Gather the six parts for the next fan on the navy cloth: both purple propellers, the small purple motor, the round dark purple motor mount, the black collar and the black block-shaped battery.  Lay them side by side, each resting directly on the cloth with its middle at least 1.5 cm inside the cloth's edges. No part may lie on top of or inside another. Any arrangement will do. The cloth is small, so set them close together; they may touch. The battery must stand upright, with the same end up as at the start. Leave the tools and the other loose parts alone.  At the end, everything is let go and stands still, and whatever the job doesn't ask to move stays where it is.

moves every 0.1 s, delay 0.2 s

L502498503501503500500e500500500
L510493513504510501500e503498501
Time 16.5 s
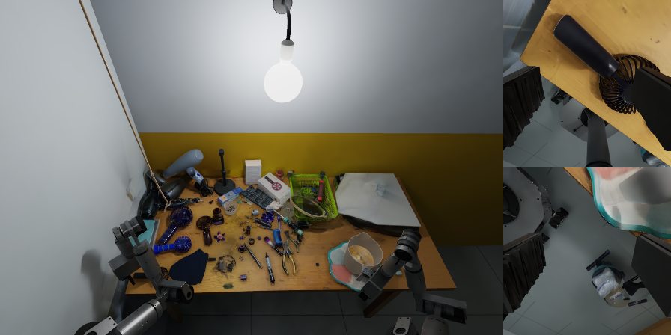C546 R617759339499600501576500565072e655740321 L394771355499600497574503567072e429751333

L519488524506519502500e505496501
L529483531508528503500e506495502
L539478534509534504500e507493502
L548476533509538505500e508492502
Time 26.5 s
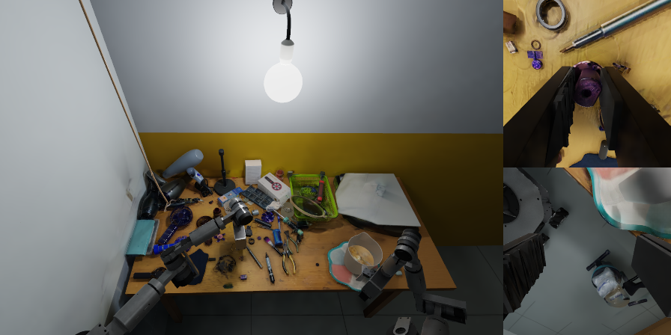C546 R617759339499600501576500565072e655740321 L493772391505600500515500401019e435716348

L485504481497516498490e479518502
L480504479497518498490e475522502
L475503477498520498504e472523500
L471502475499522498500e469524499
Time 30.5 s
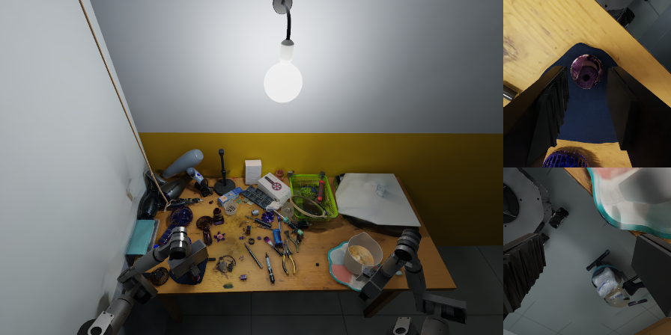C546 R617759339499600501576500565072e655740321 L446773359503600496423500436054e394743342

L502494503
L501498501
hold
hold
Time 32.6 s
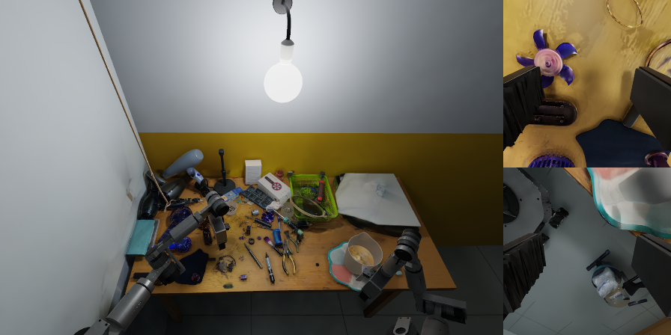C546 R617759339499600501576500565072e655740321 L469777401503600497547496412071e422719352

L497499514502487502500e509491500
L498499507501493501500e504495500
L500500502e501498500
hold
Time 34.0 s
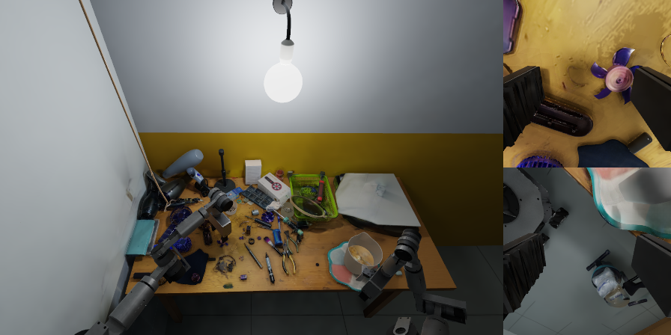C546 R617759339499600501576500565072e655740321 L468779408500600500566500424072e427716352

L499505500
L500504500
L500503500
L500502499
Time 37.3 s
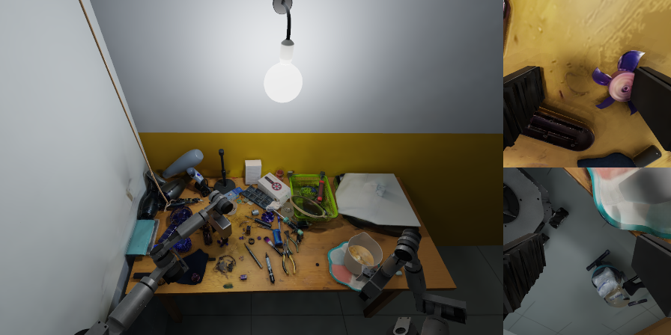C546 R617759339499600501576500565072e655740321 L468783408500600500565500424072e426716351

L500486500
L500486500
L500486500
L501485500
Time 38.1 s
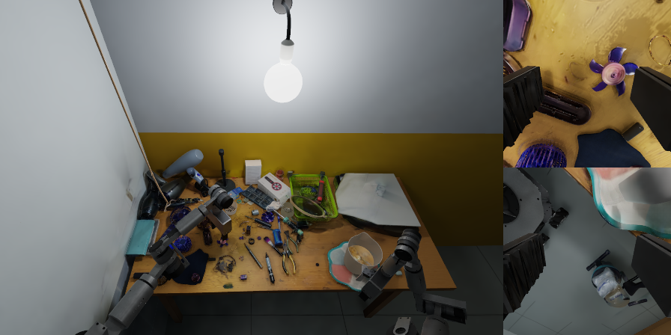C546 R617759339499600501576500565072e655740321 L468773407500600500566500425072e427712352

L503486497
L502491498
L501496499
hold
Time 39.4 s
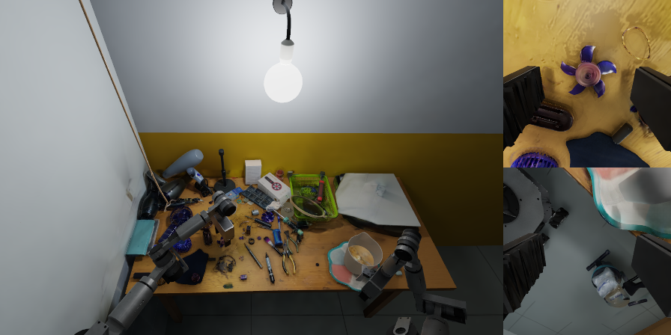C546 R617759339499600501576500565072e655740321 L473776402500600500557500418072e425717352

hold
L499504499
L499507498
L499508498
L499505499
L500505499
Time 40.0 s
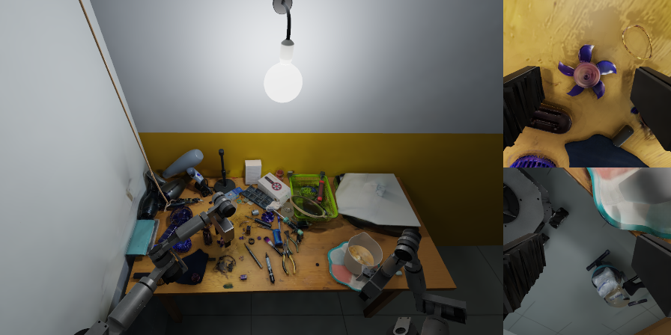C546 R617759339499600501576500565072e655740321 L473778401500600500557500418072e425718351

L500505500
L499505499
L499505499
L500505499
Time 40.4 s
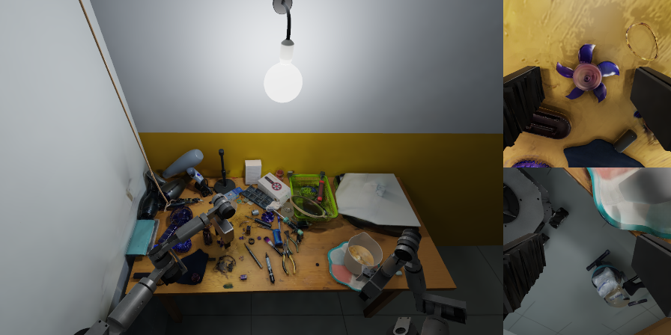C546 R617759339499600501576500565072e655740321 L472780401500600500557500418072e424719351

L500503500
L500503500
L500503500
L500503500
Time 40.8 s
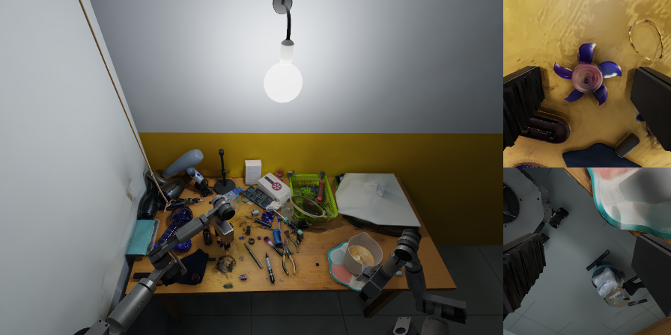C546 R617759339499600501576500565072e655740321 L472781401500600500557500418072e424720351

L500503500
L500503500
L500502500
L500502499
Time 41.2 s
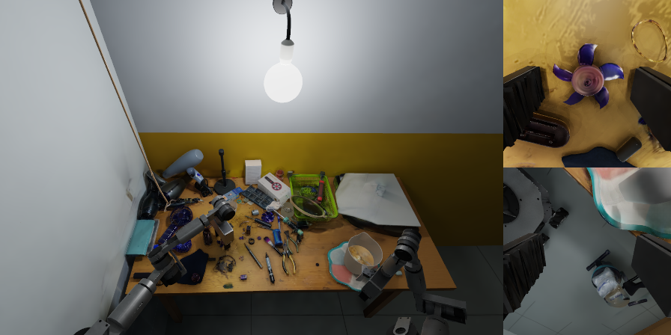C546 R617759339499600501576500565072e655740321 L472782401500600500557500418072e424720351

L500503500
L500503500
L500502500
L500502500
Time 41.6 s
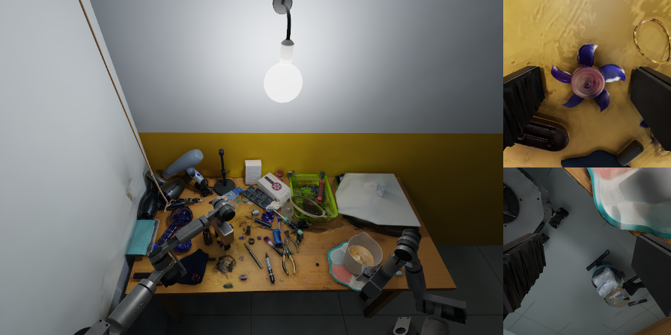C546 R617759339499600501576500565072e655740321 L472783401500600500557500418072e424721351

L500502500
L500502499
L500503500
L500502500e498496501
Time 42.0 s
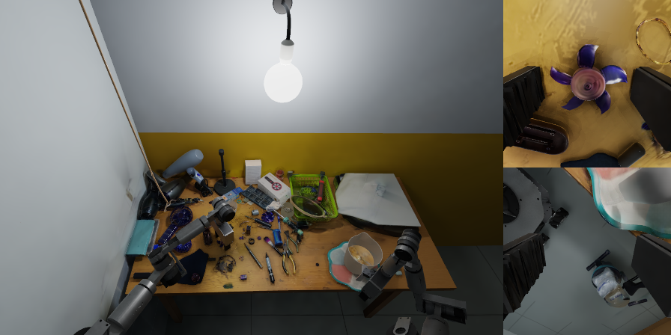C546 R617759339499600501576500565072e655740321 L472784401500600500557500418072e424721351

Le498495502
hold
hold
hold
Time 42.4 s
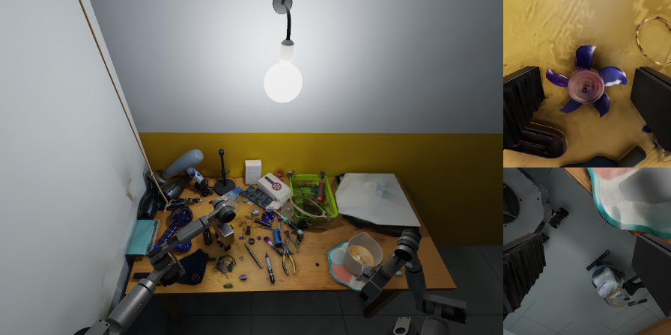C546 R617759339499600501576500565072e655740321 L472785401500600500557500418072e424720351

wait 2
L500500500500500500474
L500500500500500500474
L500500500500500500490
L500500500500500500490
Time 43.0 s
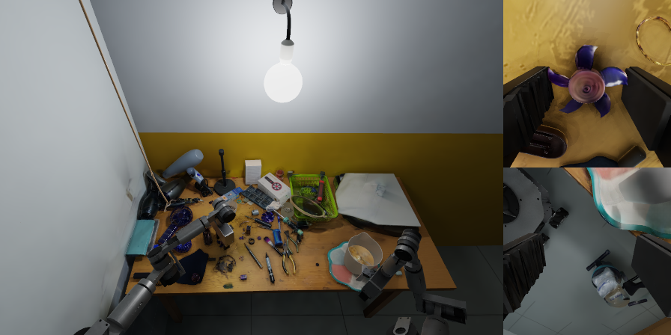C546 R617759339499600501576500565072e655740321 L472785401500600500557500418056e424720351

L500500500500500500490
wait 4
L500494500
L500488500
L500486500
L500486500
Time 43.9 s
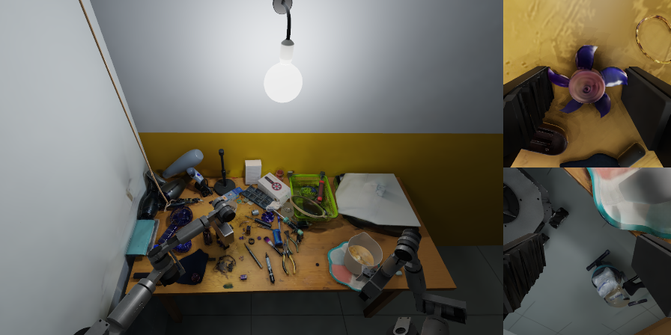C546 R617759339499600501576500565072e655740321 L472783401500600500557500418056e424719351

L500485501
L500485501
L501485500
L501487500
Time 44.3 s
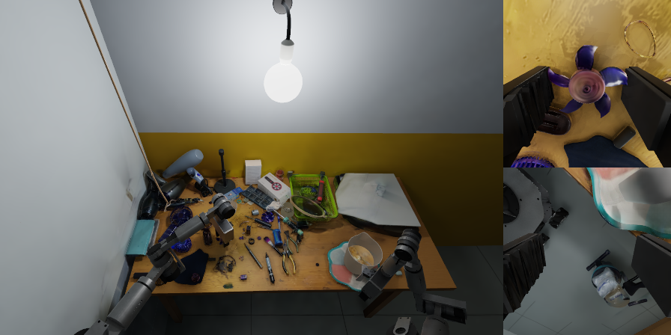C546 R617759339499600501576500565072e655740321 L472777401500600500557500418056e423717352

L499488499
L497487498
L497486498
L497486497
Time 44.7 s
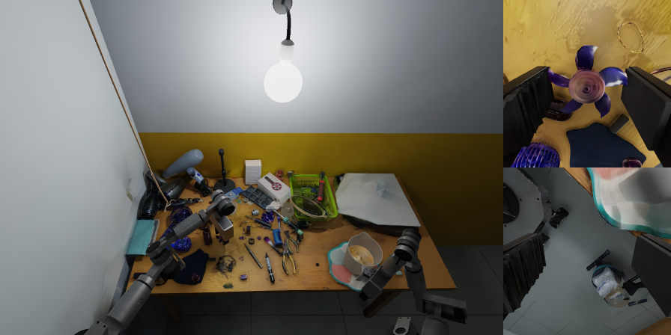C546 R617759339499600501576500565072e655740321 L472771400500600500557500418056e423714353

L498491498
L499497500
hold
hold
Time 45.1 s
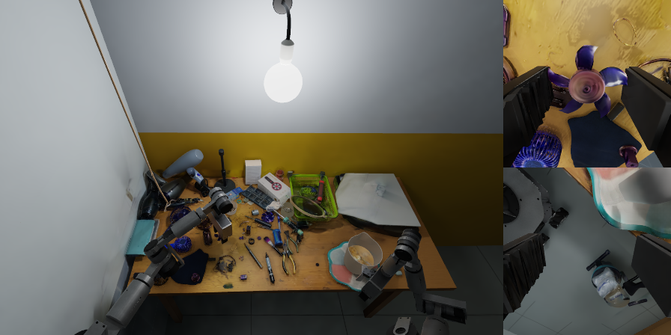C546 R617759339499600501576500565072e655740321 L471768400500600500557500418056e422713353

hold
L500501498e500501500
L498504491498502501490e497507499
L495507481497505501490e494515498
L491510474496506500490e488524496
L486511469496507500490e484530494
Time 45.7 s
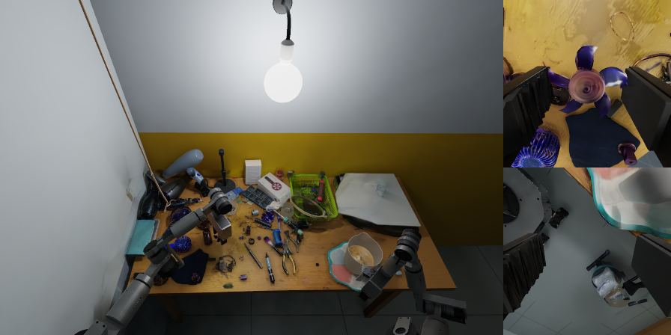C546 R617759339499600501576500565072e655740321 L470769396499600498554499416056e420717353

L481510467497507500490e482533492
L476509466498506500490e480536489
L470507467499504499490e479538485
L465505469e478537483
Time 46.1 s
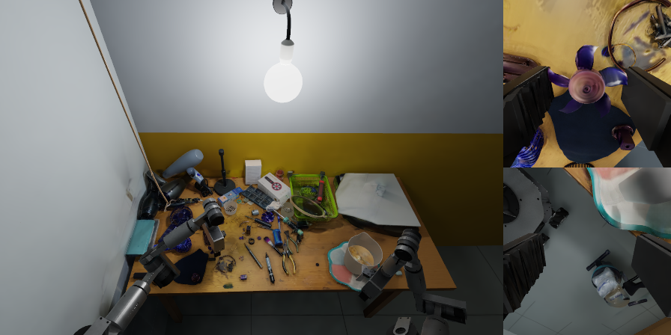C546 R617759339499600501576500565072e655740321 L462772382498600494545495411056e413729349

L461504471501500499490e477535481
L459502473502499499490e478533479
L459502475503498499490e480530478
L461502478503496499490e481525479
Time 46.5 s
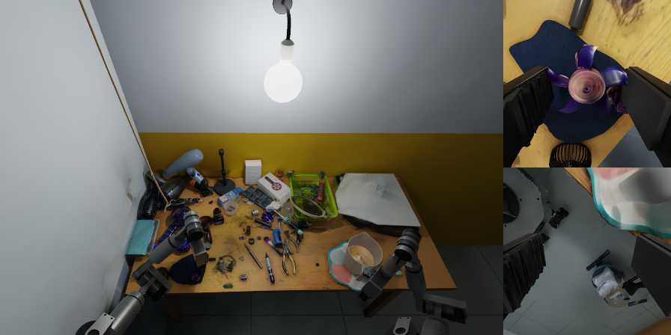C546 R617759339499600501576500565072e655740321 L445773369499600495544496410056e404743342

L466502482503496499490e484520482
L475501486502496500490e489514486
L485501491e494508492
L495501497e497503497
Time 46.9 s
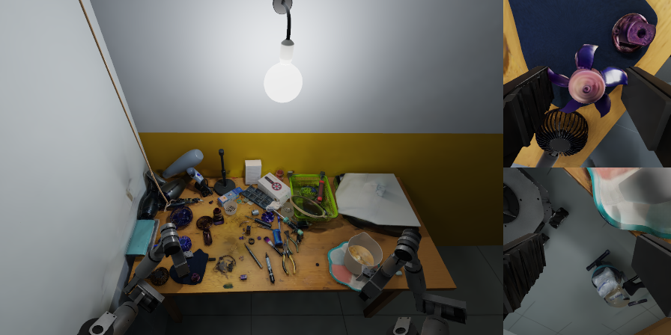C546 R617759339499600501576500565072e655740321 L431774362499600499549500413056e398752335

hold
hold
hold
hold
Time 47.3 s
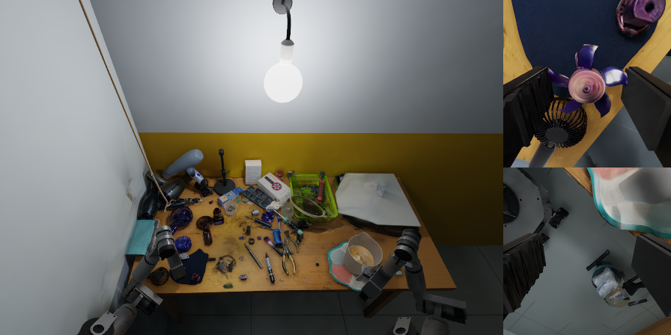C546 R617759339499600501576500565072e655740321 L430774361499600499550500413056e396753334

L499504500
L499508500
L499510500
L499510500
L499511499e487501496
L499511499e487501496
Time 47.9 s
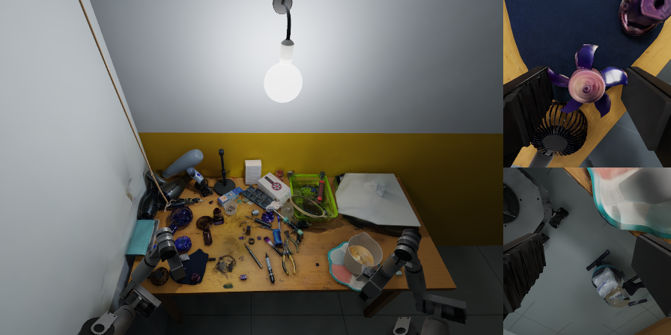C546 R617759339499600501576500565072e655740321 L430777361500600500550500413056e394755332

L498510500
L500510500
L500508500
L499506499
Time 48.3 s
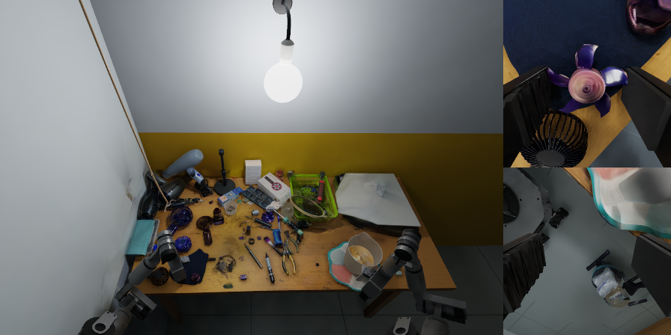C546 R617759339499600501576500565072e655740321 L430782361500600500550500413056e391755331

L499503499500500500517
L500501500500500500517
L500500500500500500506
hold
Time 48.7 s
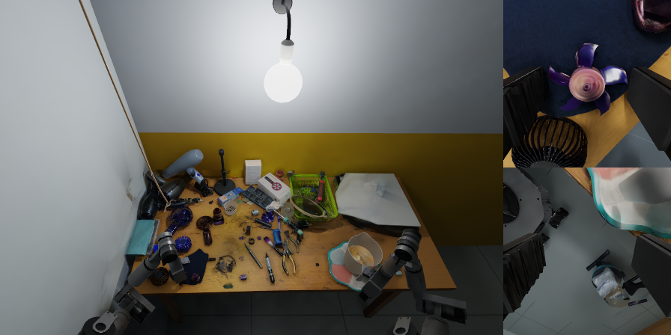C546 R617759339499600501576500565072e655740321 L429783361500600499550500413072e390756330

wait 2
L500494500
L500489500
L501487501
L501486501
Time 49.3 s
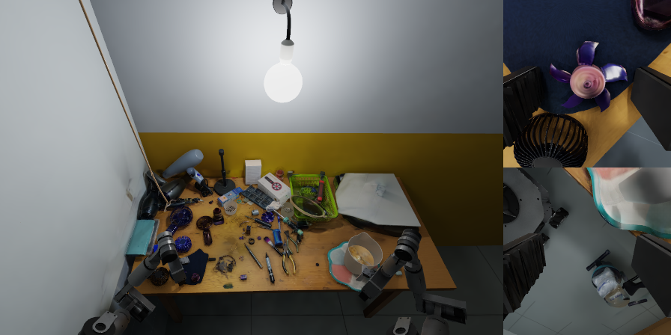C546 R617759339499600501576500565072e655740321 L429781361499600499550500413072e391755331

L501485501
L501488500
L503489501501500499474
L505488503501500499474e499489510
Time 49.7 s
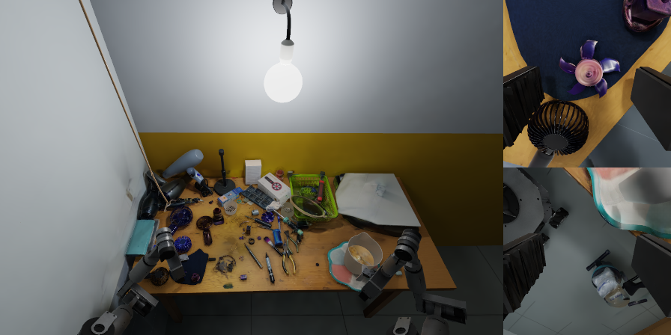C546 R617759339499600501576500565072e655740321 L429776361499600500550500413072e393753334

L506487504500500500491e499486512
L502491503
L501497501
hold
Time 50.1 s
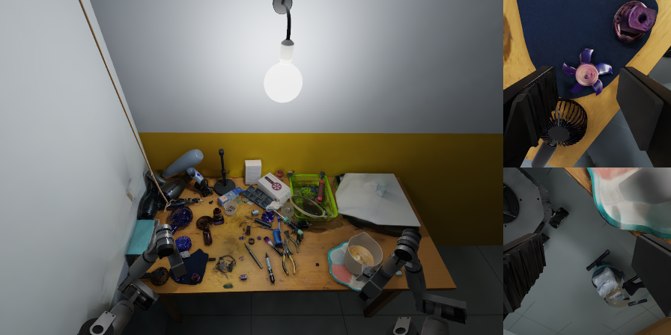C546 R617759339499600501576500565072e655740321 L431771362500600500550500413048e394750337

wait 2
L504500501e502499501
L517501505499499499500e507495505
L535503510499498497500e514491509
L550504514499497497500e520486513
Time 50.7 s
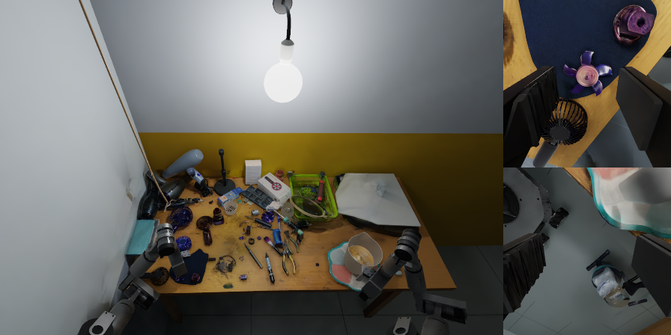C546 R617759339499600501576500565072e655740321 L434771363501600499551499414048e396748339

L561506517499495497500e526481515
L567507519499493497500e530477516
L570507522501491497500e533473516
L570507526503489497500e535470514
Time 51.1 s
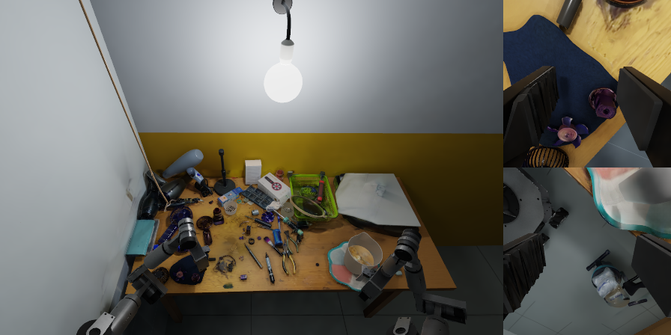C546 R617759339499600501576500565072e655740321 L459774370506600498557495418048e406740344

L565507529504487498500e536468511
L559505534506486498500e536467509
L552501538508485497500e534468506
L543496540509485496500e530470503
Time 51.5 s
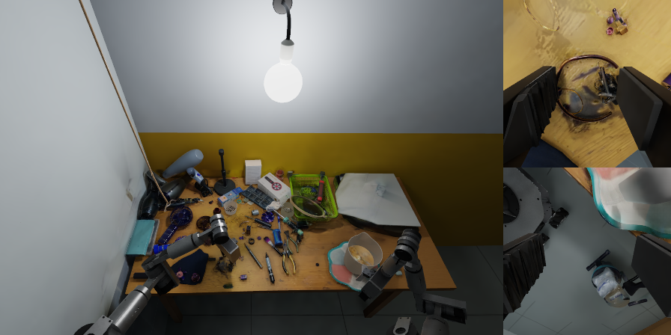C546 R617759339499600501576500565072e655740321 L488778382511599505572496431048e420728348

L534492540510487496500e526473501
L525490536509489497500e522477499
L517490528507492498500e517482499
L510493517505495498500e510489499
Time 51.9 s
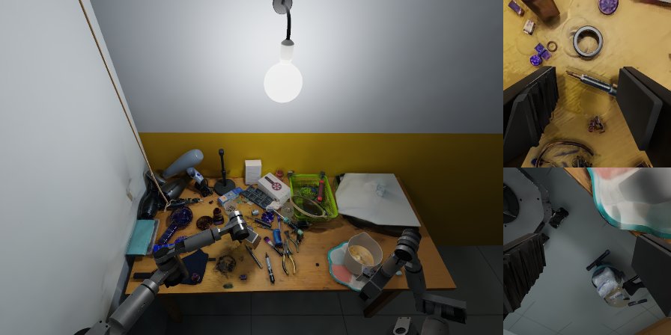C546 R617759339499600501576500565072e655740321 L503775399514597521584499446048e430718349

L504497507e503496500
hold
hold
hold
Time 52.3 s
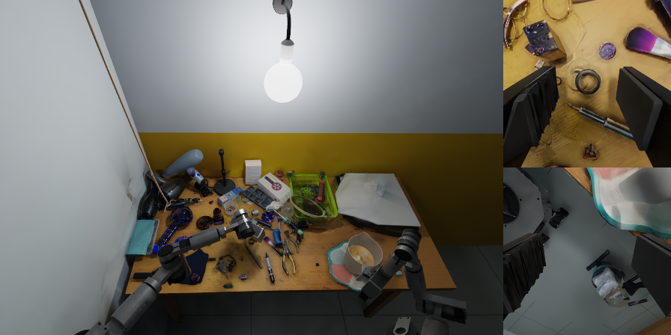C546 R617759339499600501576500565072e655740321 L506774403515595526587500450048e434714349

hold
L500504500500500500495
L500507500500500500495
L500506499
L500506500
L501507500
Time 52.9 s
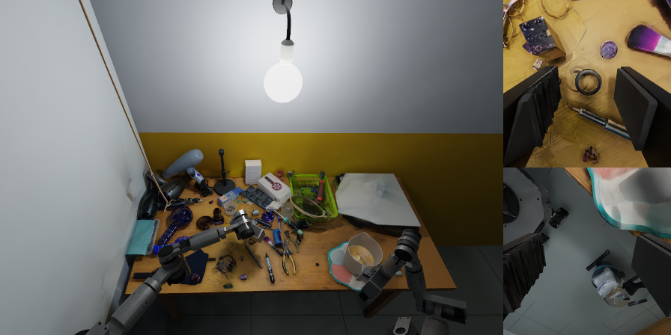C546 R617759339499600501576500565072e655740321 L506775403515595526587500450044e433715349

L501506500
L500504500e500495501
L500504500e499495501
L499504501
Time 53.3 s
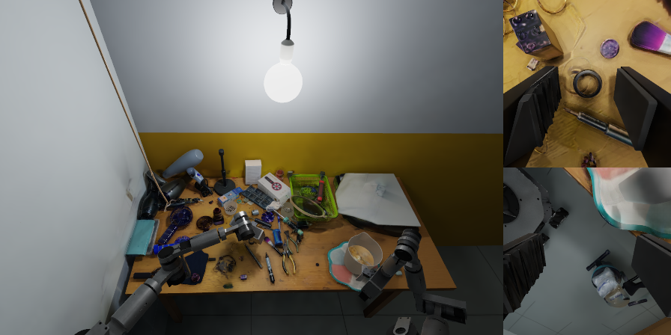C546 R617759339499600501576500565072e655740321 L506778402515596525587499450044e433716349

L500504500
L500504500
L499504500
L500503500
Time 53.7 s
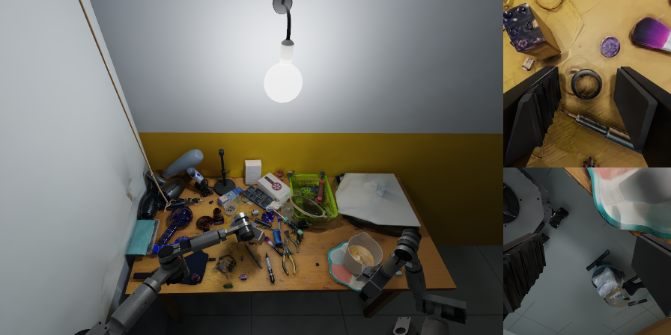C546 R617759339499600501576500565072e655740321 L506779403515595526587499450044e433716349

L500503500
L500503500
L500503500e500495501
L500502500e500494501
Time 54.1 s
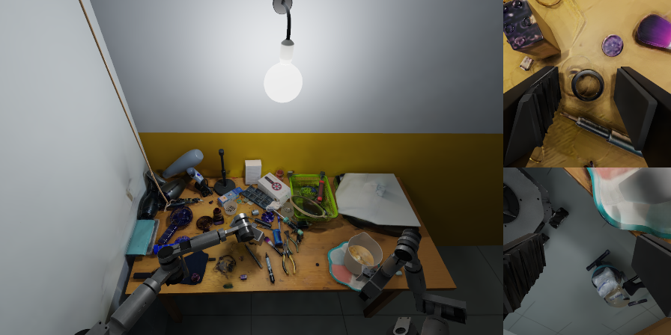C546 R617759339499600501576500565072e655740321 L506780403515595526587499450044e433716349

L498502501
L500503500
L500502500
L500501500
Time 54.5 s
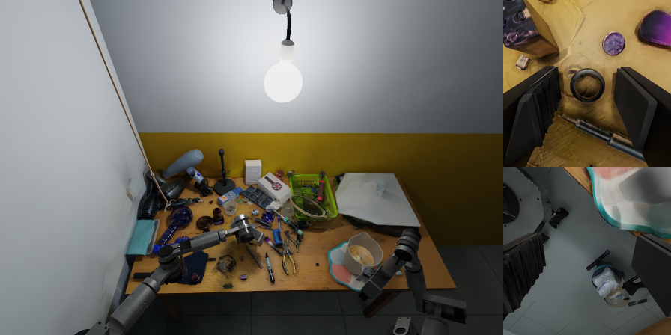C546 R617759339499600501576500565072e655740321 L506782403515595526587500450044e433715349

L500502500
L500503500
L500503500
L500502500
Le501495501
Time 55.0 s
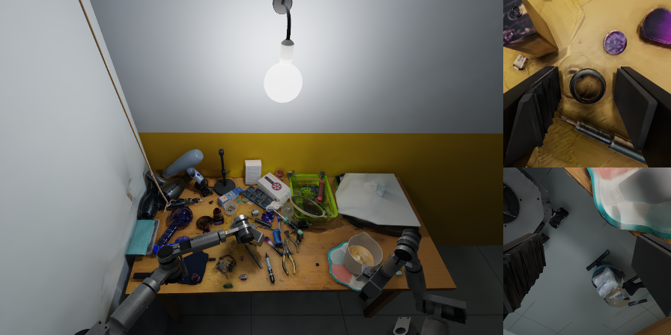C546 R617759339499600501576500565072e655740321 L506783403515595526587499450044e432715349

Le501495501
hold
hold
hold
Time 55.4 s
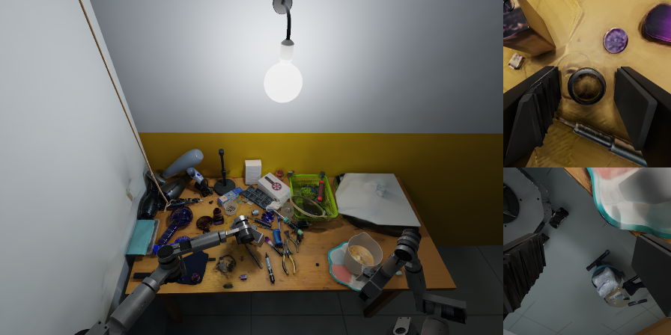C546 R617759339499600501576500565072e655740321 L506783403515595526587500450044e433715349

hold
hold
L500500500500500500476
L500500500500500500476
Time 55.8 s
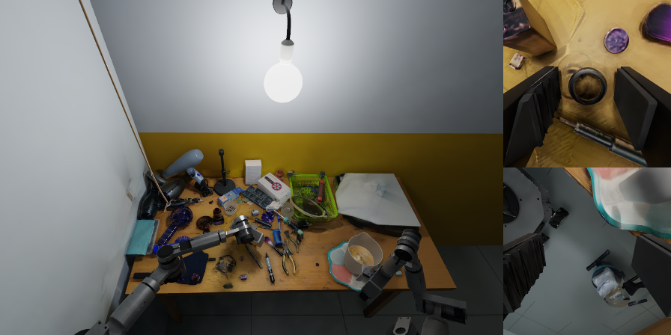C546 R617759339499600501576500565072e655740321 L506783403515596526587500450044e432715349

L500500500500500500492
L500500500500500500493
L500500500500500500493
L500500500500500500493
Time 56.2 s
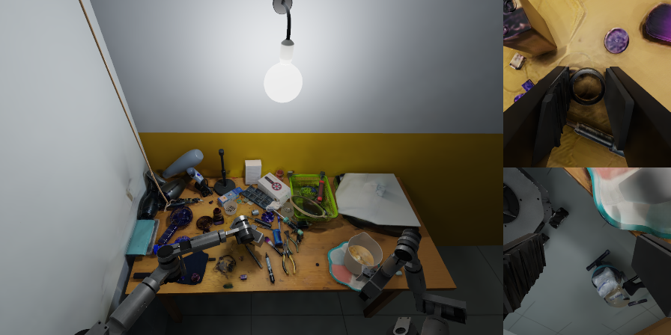C546 R617759339499600501576500565072e655740321 L506783403515595526587500450027e432715349

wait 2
L500494500
L500488500
L500486500
L500486500
L500485500
L500485501
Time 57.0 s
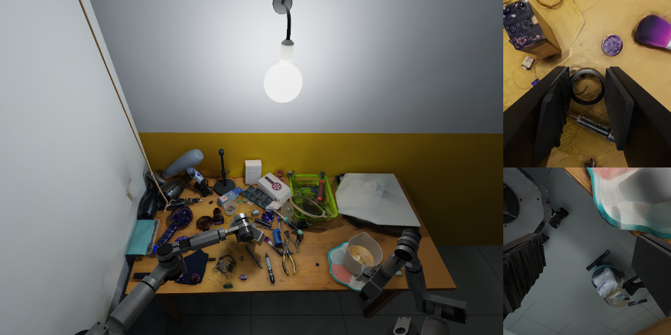C546 R617759339499600501576500565072e655740321 L506778403515595526587500450027e432712350

L501485501
L501492500
L501492500
L500488500e501488502
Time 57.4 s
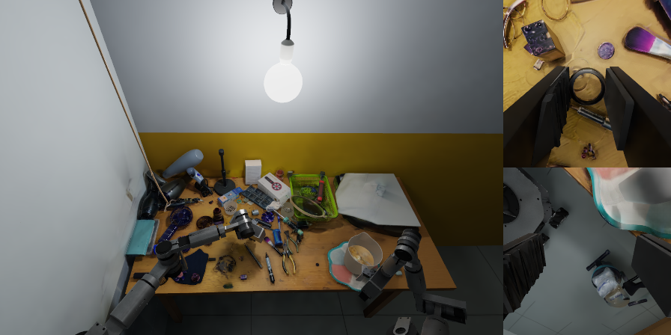C546 R617759339499600501576500565072e655740321 L507773403515595526587500450027e432709351

L500485500e500486502
L499485501
L500485501
L500491500
